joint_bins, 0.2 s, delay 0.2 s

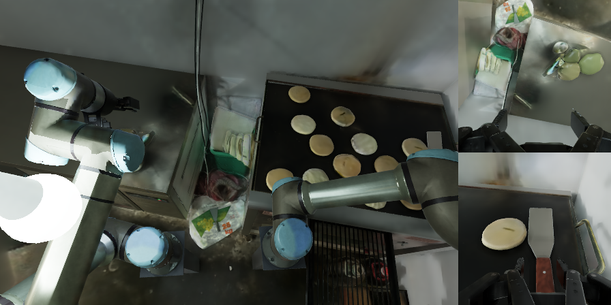R joints -7 -38 71 -116 -36 83, 257 -1011 212, 82 -4 -58, -5 -100 0, 49. L joints 73 -126 112 -104 -83 -15, 378 289 574, 46 0 -89, -1 100 0, 87. Camera -108 -23 1178, 47 -2 -88, -5 -100 0

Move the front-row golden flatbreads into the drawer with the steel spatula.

128 128 128 129 129 127 141 128 128 128 128 128 128 254
